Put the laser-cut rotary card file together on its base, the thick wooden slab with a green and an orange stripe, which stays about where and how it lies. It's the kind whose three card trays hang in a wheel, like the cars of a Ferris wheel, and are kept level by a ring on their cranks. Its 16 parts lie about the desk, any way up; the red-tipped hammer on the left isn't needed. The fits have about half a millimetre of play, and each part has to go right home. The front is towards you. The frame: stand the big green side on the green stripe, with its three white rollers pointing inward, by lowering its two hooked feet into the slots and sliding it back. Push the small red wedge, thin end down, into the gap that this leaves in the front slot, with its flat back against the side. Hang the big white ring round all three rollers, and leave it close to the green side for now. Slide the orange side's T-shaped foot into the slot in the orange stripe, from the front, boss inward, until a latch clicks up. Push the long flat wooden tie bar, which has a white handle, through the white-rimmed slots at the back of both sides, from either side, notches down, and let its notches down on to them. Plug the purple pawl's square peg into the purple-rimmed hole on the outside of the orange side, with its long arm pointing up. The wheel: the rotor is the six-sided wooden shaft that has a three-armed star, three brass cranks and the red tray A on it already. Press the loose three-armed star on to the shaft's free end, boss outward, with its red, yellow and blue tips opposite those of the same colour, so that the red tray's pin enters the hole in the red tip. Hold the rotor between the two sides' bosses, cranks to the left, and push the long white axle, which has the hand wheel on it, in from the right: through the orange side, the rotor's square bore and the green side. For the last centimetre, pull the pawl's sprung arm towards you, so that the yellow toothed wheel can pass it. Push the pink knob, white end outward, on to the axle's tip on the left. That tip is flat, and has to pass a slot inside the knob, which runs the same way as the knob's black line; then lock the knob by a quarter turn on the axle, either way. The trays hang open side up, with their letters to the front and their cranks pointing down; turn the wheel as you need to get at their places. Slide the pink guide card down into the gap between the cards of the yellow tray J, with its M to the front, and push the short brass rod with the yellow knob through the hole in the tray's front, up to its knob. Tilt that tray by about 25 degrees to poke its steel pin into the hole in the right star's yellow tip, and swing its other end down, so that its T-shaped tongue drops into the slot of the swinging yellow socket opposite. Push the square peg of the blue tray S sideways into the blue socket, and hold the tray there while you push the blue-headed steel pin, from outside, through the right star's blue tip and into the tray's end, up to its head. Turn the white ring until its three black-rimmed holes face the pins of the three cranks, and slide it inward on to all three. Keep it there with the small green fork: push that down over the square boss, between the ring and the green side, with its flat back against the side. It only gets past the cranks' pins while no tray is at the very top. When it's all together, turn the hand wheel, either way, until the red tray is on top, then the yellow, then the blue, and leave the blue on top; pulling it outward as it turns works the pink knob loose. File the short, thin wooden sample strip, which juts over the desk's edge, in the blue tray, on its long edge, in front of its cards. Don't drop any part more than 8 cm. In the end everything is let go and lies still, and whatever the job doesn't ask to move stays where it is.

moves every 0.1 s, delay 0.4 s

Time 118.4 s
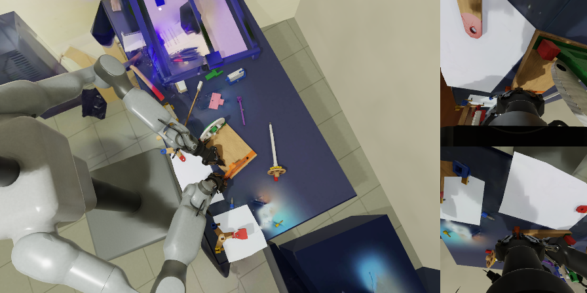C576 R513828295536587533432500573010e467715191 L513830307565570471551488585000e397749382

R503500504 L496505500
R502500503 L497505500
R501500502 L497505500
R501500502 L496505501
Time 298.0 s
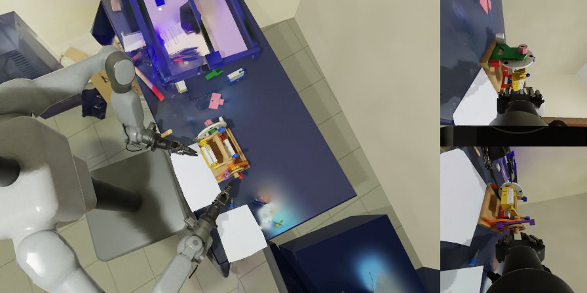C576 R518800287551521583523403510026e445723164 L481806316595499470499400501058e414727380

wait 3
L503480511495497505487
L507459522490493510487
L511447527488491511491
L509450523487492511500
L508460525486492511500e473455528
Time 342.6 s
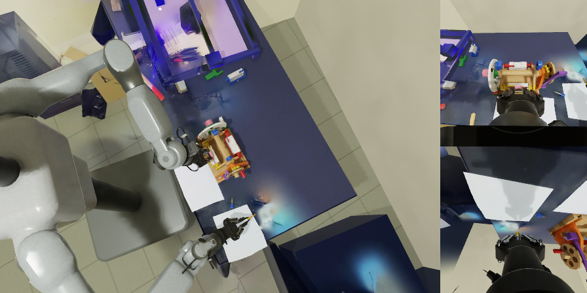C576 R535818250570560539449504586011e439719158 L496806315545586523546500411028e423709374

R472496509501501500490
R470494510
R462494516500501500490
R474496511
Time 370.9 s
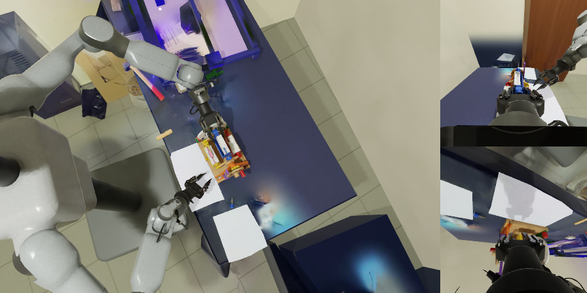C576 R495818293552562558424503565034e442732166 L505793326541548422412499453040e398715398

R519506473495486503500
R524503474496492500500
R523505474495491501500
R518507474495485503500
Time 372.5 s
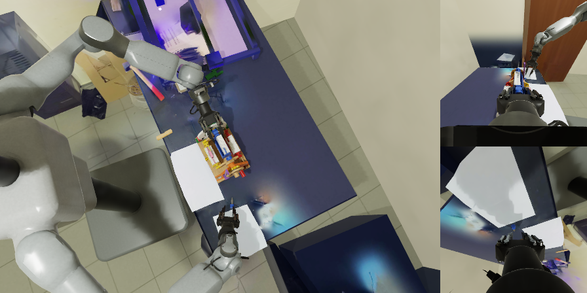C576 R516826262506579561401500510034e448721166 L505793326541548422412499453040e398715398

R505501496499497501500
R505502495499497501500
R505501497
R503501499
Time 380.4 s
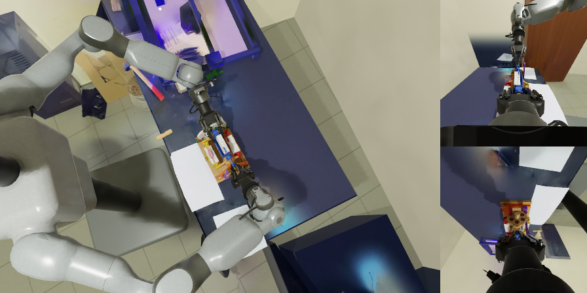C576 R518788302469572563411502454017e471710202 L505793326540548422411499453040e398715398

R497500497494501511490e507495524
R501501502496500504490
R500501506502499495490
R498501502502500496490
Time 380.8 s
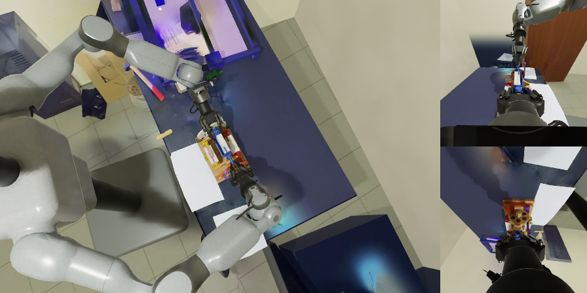C576 R516788303471571565411506454017e471710201 L505793326540548422411499454040e398715398

R498501499
hold
Re501497503
Re501497503
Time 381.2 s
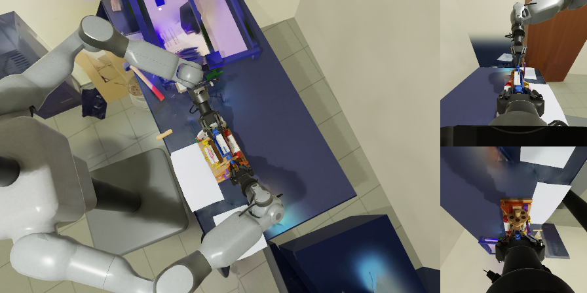C576 R516788304470571563412503454017e472709203 L505793326541548422412499453040e398715398

hold
hold
hold
hold
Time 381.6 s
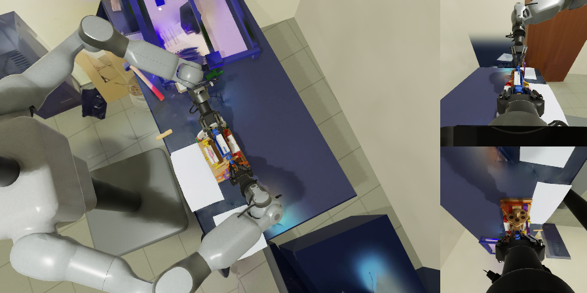C576 R516788304470571563411504454017e472708202 L505793326541548422412499453040e398715398

R500500500500499502490
hold
R501500502
R499500503
R499500503499500504490
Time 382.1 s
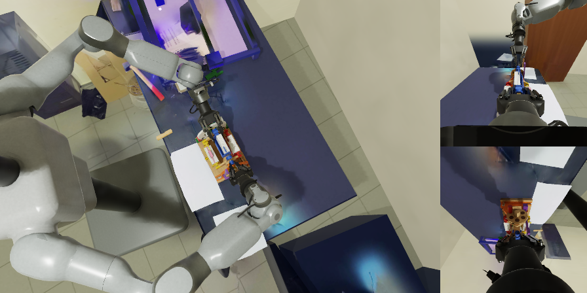C576 R516788304470571563411504454017e472708202 L505793326541548422412499453040e398715398

R498500503498500506490
R499500504501500498490
R499500504505499489490e495491478
R498499500501499499490e500493497
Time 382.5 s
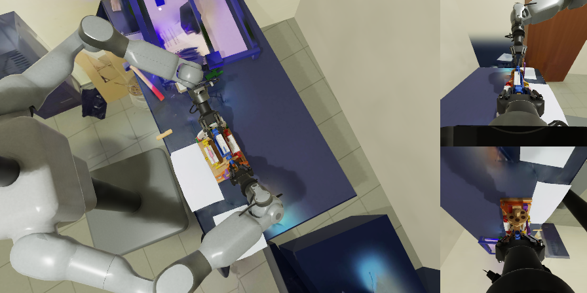C576 R516788304468571563412502453017e472708203 L505793326541548422412499453040e398715398

R496499499495500511490 L498501498
R500500503497500505490 L501500501
R501501506502500496490 L501500502
R499500502502499497490
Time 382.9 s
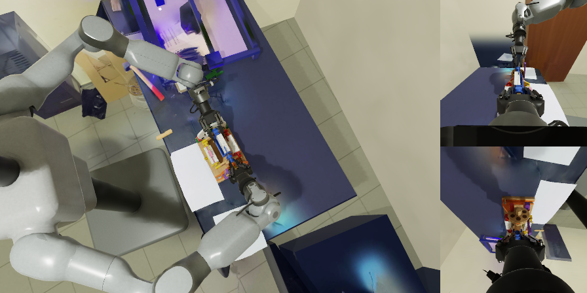C576 R515788306470571564412505453017e472707203 L505793326540548422411499454040e398715398

R497500501
R498500502
R498500502
R498500502
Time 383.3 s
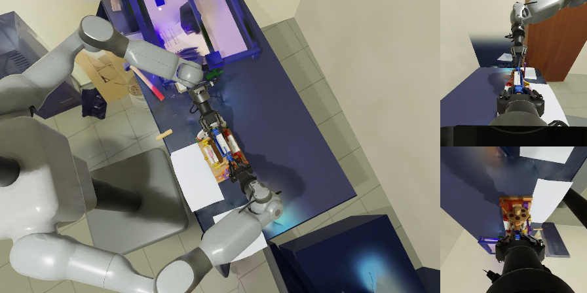C576 R515788307469571563411502454017e473707205 L505793327541548423412499453040e398715398

R498500502
R498500502
R498500502
R498500501
R498500501
R498500501
R498500501
R498500501
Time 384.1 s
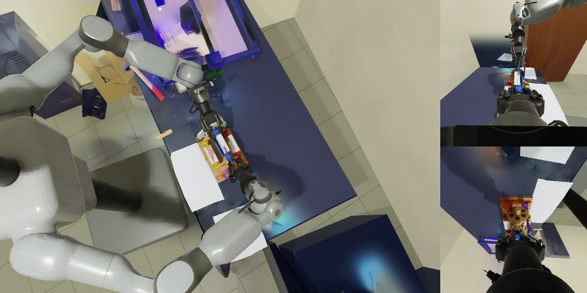C576 R515788307469571563412502453017e473707205 L505793327541548422412499453040e398715398

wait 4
R499500501500500500514 L500500500500500499514
R500500500
R500500500500500500506 L500500500500500500506
R502500498 L504496501
R503499497 L504496501
R503499497 L503496501
R503499497 L502497500
R502499497 L502498500
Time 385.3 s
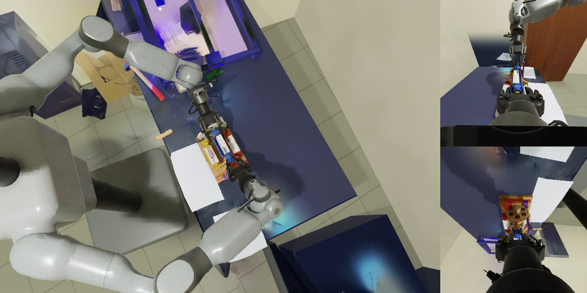C576 R514789308468571563412502453026e473707206 L504795326540549422411499454049e398715398

R507489489 L495493511
R510480482 L490487520
R513477480 L489486524
R510484488 L493491513
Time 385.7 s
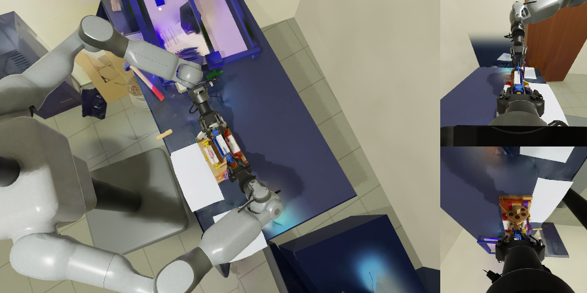C576 R515788307468571563412502453024e473706205 L505794327541548422412499453047e397715399

R505493495 L493494509
R502498499 L492494511
Re501494503 L493494513
Re501493503 L494495509
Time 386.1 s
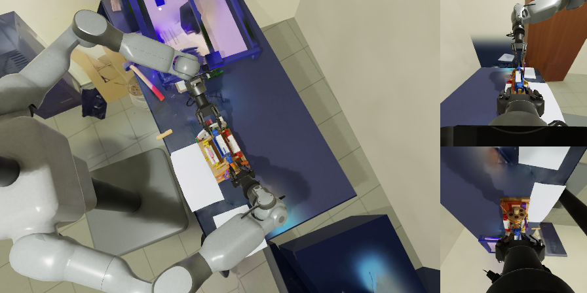C576 R517782301468571563412502453024e472704203 L502789333541548423412500453047e393712402

L495496506e492503503
L495497506e493503503
L496498505
L496499505
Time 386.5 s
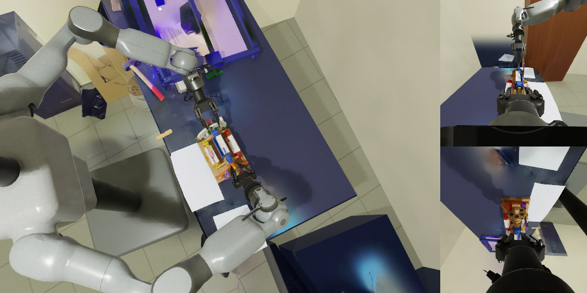C576 R518781301468571563412502453024e472703202 L500787337541548422412500453047e390711403

L496498505
L497497506
L497498504
L498500501
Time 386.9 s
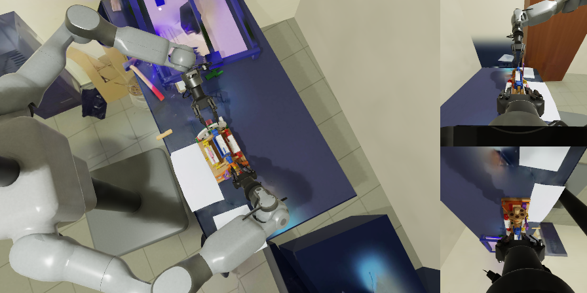C576 R518781300468571563412502453024e472702203 L498785340541548422412500453047e388711404

Re501495502
Re501495502
hold
hold
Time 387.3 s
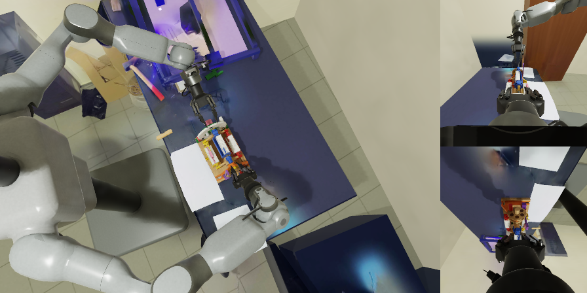C576 R518781301468571563412502453024e472702203 L498784341541548422412500453047e387711405

hold
hold
hold
hold
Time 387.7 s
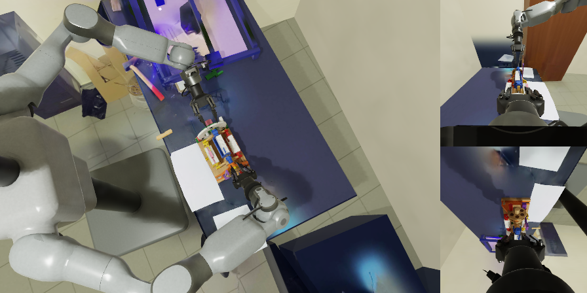C576 R518781301468571563412502453024e472701203 L498784341541548422412500453047e387711405

hold
hold
L497500499499493498471
L494500497499485497471
L487501493498483497480
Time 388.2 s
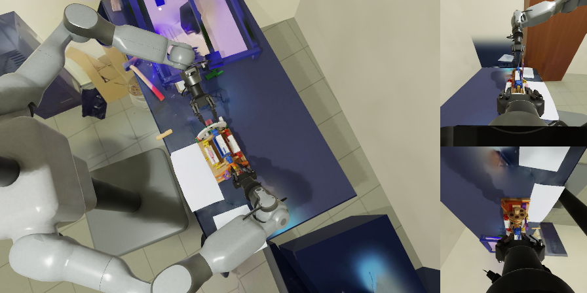C576 R518781300468571563412502453024e472701203 L498784341541548422412500453047e385711406

L487499487498485496495
L487500487498485496500
L488499488497484496500
L488500488497484497500e474513503
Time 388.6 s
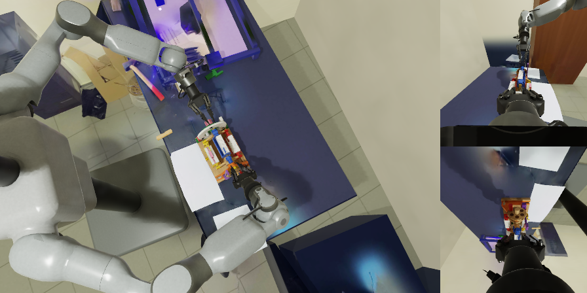C576 R518781301468571563412502453024e472701203 L497785343554546430420503440021e379711408

L488501489498484497500e478515501
L489501489498484496500
L488502489498484496500
L488503490498484496500
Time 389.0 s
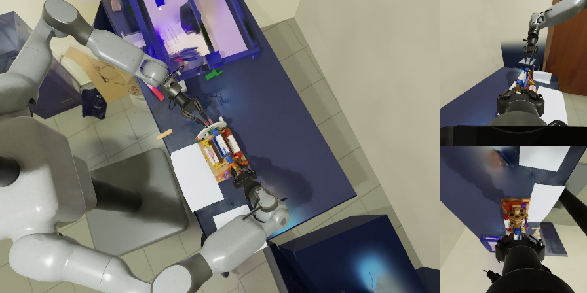C576 R518781301468571563412502453024e472701203 L494785341573541445438506422019e367713411

L488505490498484496500
L488508489497484496500
L489510487497485496500
L489512490498484497500
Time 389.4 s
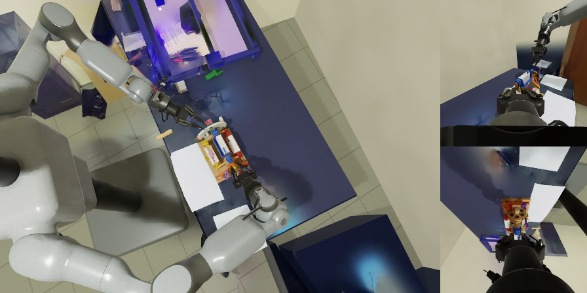C576 R518781301468571563412502453024e472701203 L491786339587536465460508409019e362718411

L489512490498484497500e510536485
L489513489498484496500e510540482
L490514492497483496500
L491515492497483497500
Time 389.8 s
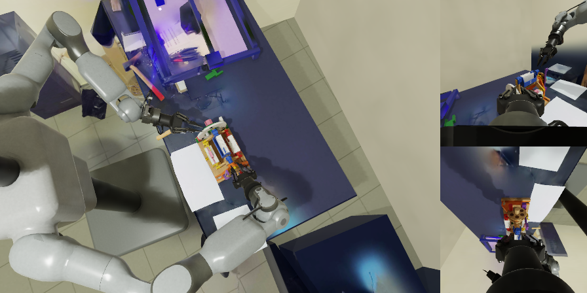C576 R518781301468571563412502453024e472701203 L487789338595529488485508401019e364727408

L492515494498483497500
L495510495499491498500
L496510496499492498500e496528481
L496509500499489497500e492533476
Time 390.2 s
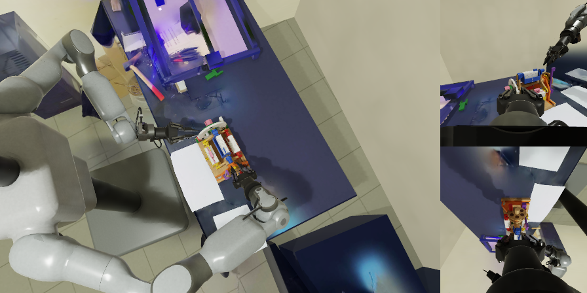C576 R518781301468571563412502453024e472701203 L483793336597523512511506401019e369741401

L493513495498489498500
L497507499500494499500
L499505499499495499500e489519484
L498505500499494499500e484524480
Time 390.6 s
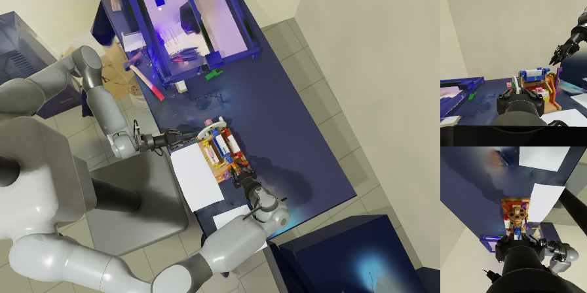C576 R518781301468571563412502453024e472701203 L481797335594519527527504404019e372752393

L496509497499494500500
L497506500500493499500
L498505499499493498500e487521477
L498506498499495499500e480522476
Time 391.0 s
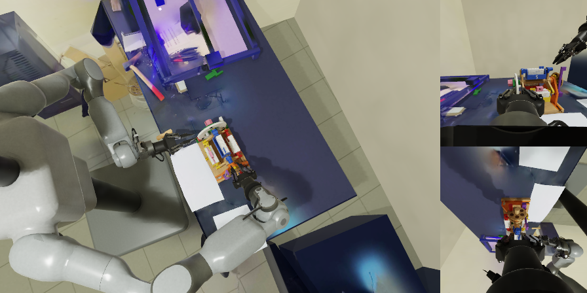C576 R518781301468571563412502453024e472701203 L479799334591517536537502407019e370762385

L497507500499497501500
L500502501
hold
hold
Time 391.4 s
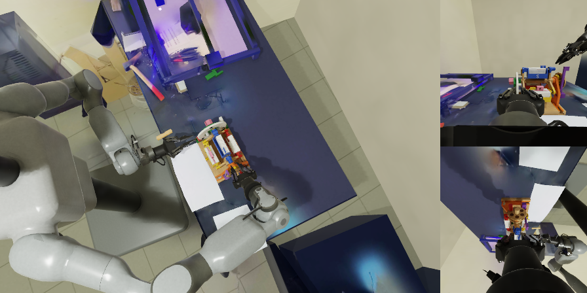C576 R518781301468571563412502453024e472701203 L478801333588516544544501410019e366769378

hold
hold
hold
hold
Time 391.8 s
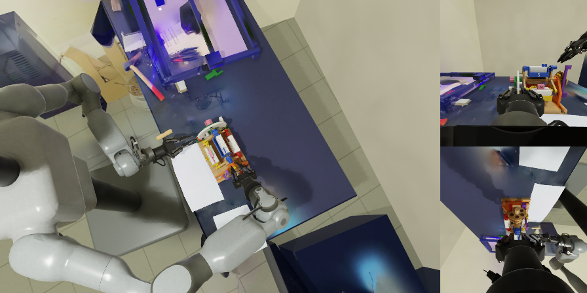C576 R518781301468571563412502453024e472701203 L477802334588516546546501411019e363771375

L507502504
L512503507
L514501509e490508490
L512500507e485511487
L504503505
L504501505
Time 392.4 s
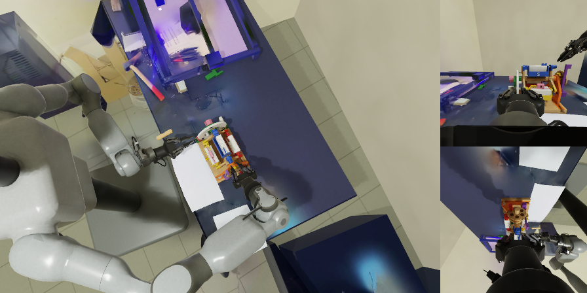C576 R518781301468571563412502453024e472701203 L480803334588517545546501411019e363772374

L505500503
L506500504e490507490
L507499503e488509487
L504503504
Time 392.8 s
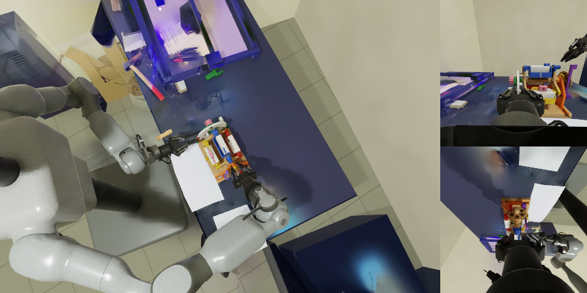C576 R518781301468571563412502453024e472701203 L483803336588517545546501411019e360775371

L505502505
L504500503
L502498501500500499482e496503495
L501498500500500499482e495503494
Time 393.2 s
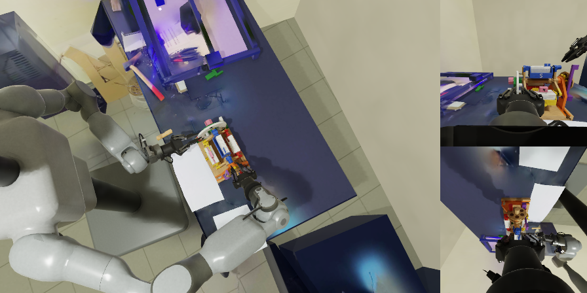C576 R518781301468571563412502453024e472701203 L485804337588517545546501411019e358776368

L499501501500499500491
L499501500500500500494
L499501500500500500494
L499501500500500500494
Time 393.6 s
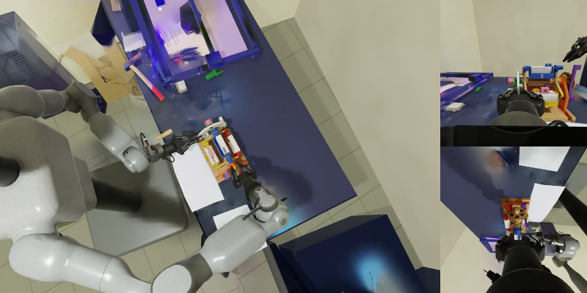C576 R518781301468571563412502453024e472701203 L486803338588516545546500411009e357777368

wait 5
L501500499499500502494
L502498499498500504494
L502498497498500503494
L502499496e496506490
L503499494e496507487
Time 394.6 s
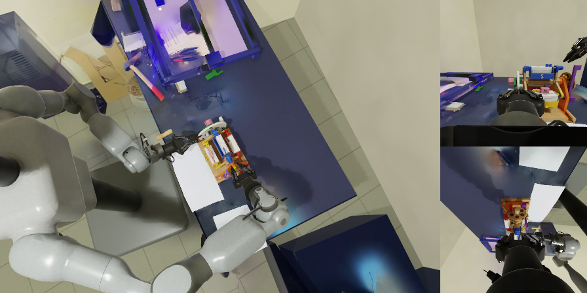C576 R518781301468571563412502453024e472701203 L486803338588516546546500411008e357777367

L503499494498500502494
L503501494500500500494
L503502492501500496494
L504500493500500500494
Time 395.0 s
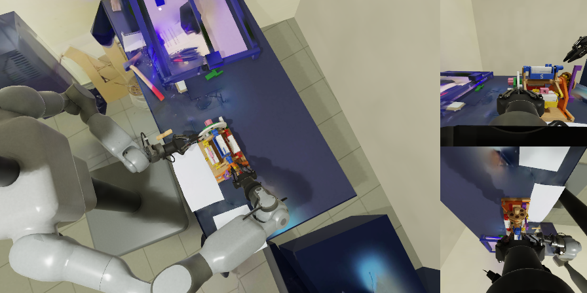C576 R518781301468571563412502453024e472701203 L487803337587519546546501411008e356778365

L505497494497501506494e499505489
L504498494498501501493e494505488
L501502495501501494494
L500503499503500495494
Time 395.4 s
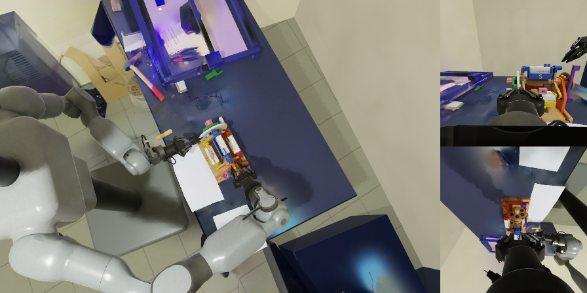C576 R518781301468571563412502453024e472701203 L488803336587518546547500412008e356779362

L501500500499500502494
L502496500496500508494
L501497500498500503493
L500499499501500497493e495503493
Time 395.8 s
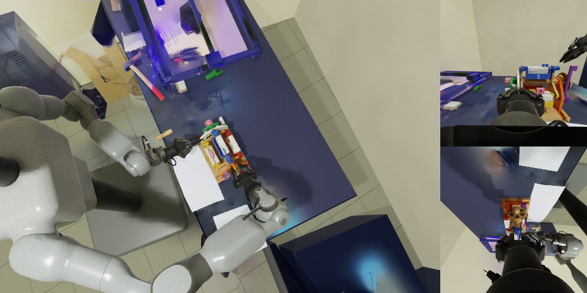C576 R518781301468571563412502453024e472701203 L488803334587517546546500411008e355781359

L500501499502500497493e495503493
hold
hold
hold
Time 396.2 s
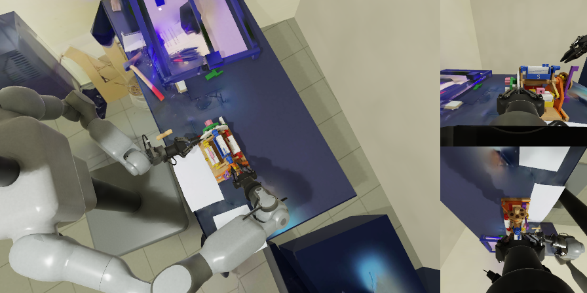C576 R518781301468571563412502453024e472701203 L488803334587522545546500411008e355781359

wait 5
L502497500497500506493
L502495501494500512493
L503492501492499514493
L503492502492499514493
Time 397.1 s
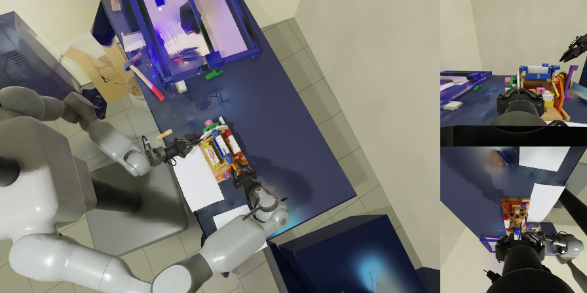C576 R518781301468571563412502453024e472701203 L488803334587520546546501411008e355781358

L504492502492500514493
L505492503492500513493
L506492503492499513493
L506492503493499514493
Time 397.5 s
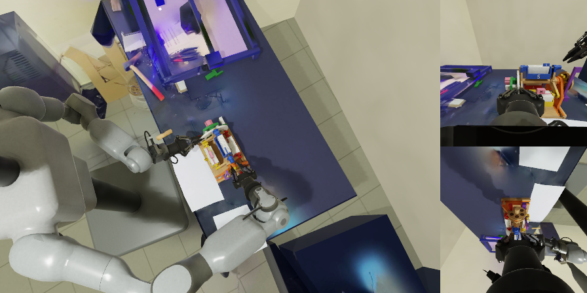C576 R518781301468571563412502453024e472701203 L489802334582538544547501412008e357782356

L507492504493499514493e534493499
L507493504492499513493e542483520
L506494503496500507493
L504496502
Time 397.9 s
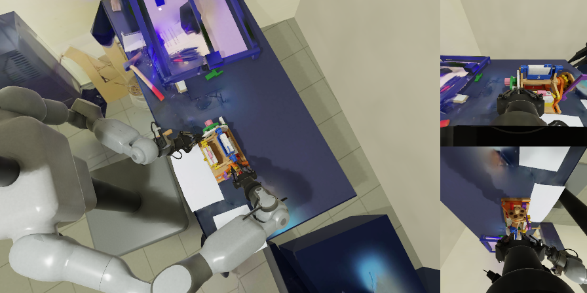C576 R518781301468571563412502453024e472701203 L490800335571559539547501412008e365782352

L502498501
L502497501
L502497501
L502497501
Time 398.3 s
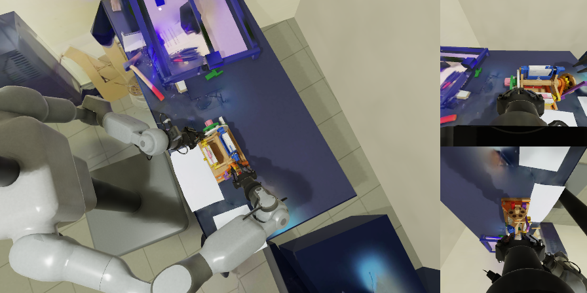C576 R518781301468571563412502453024e472701203 L492798336561572534548501412008e376779354

L502497501
L502498501
L502498501
L502498501
L502498501
L502498501
L502498501
L501499501500500500509
L500500500
L500500500500500500514
L500500499500500500507
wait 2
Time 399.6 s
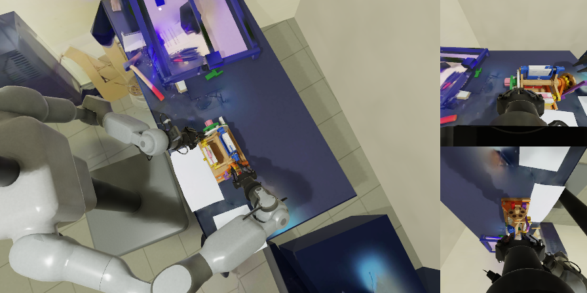C576 R518781301468571563412502453024e472701203 L492798336561572534548501412008e376779353

L499501502
L499501502
hold
L488488494499501496500
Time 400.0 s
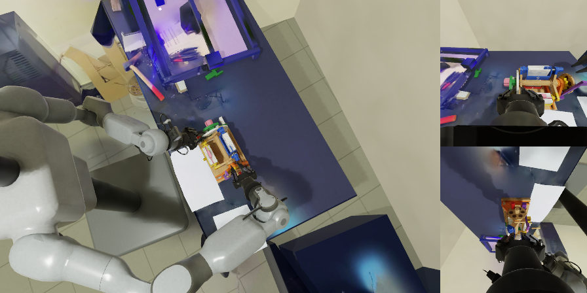C576 R518781301468571563412502453024e472701203 L492798335561571534547501412016e376779353

L488488494499501496500
L493493496e492504493
Le498503494
hold
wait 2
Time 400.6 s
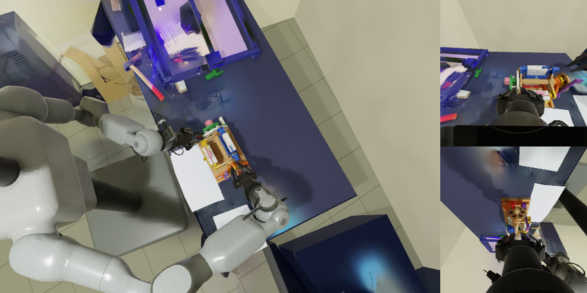C576 R518781301468571563412502453024e472701203 L489795334564570533547499412016e373780353

L491493500500499493500
L480487501500497487500
L478497514502495491500e473495527
L486505526503494497500e485493526
L491506535504493499500
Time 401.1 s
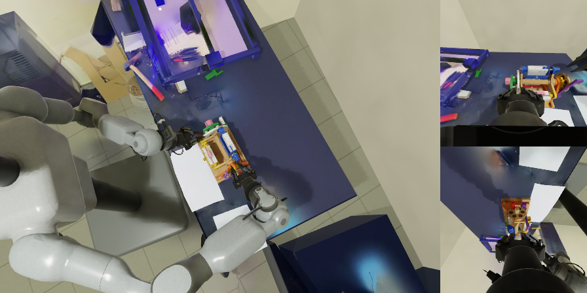C576 R518781301468571563412502453024e472701203 L489794334565568533547498412016e371781353

L494509535504492499523
L495513536504492499523
L496515534503493499516
L498516535503493499500
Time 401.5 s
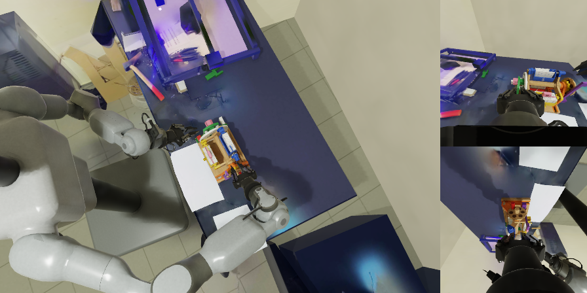C576 R518781301468571563412502453024e472701203 L482793341569560540553495416016e362779361

L501518535503493499500e491502498
L502518534503493500500e492504494
L501520532502493500500
L502519533503493499500
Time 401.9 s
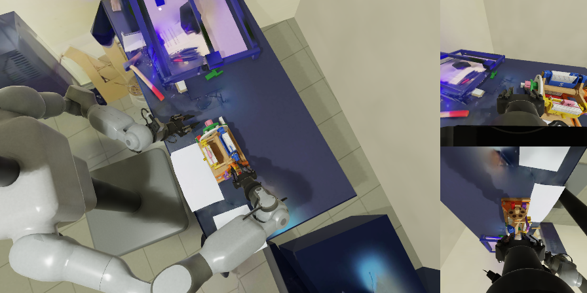C576 R518781301468571563412502453024e472701203 L481798355566556549562497421037e358778364

L501520534503493500500
L502520534503493500500e498504491
L504517536503493499500e499505489
L501521532502493500500
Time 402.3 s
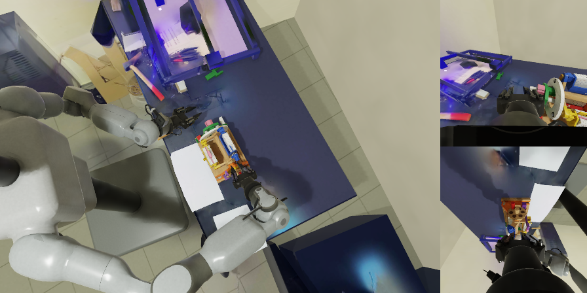C576 R518781301468571563412502453024e472701203 L482804367562553557569498427038e356779363

L501520534503493500500
L503518533503493499500
L503517533503493499500e506503493
L503518533503494499500e507503491
